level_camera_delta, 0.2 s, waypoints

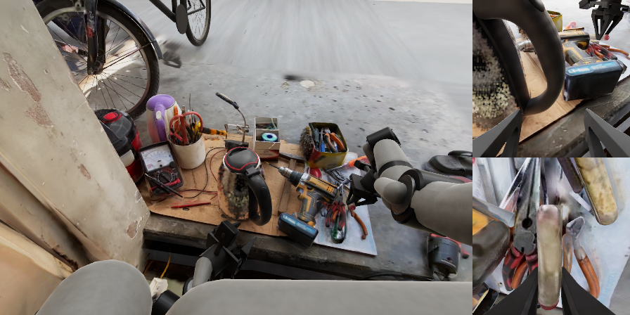R 371 648 429, -25 97 -3, 95 24 -21, 19. L 19 578 289, 68 21 71, 71 6 -70, 56. Base. Camera 707, -1 71 70, 100 1 0

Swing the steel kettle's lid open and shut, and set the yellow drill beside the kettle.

R497508499501502500496 L500500500500500500499 B500500500
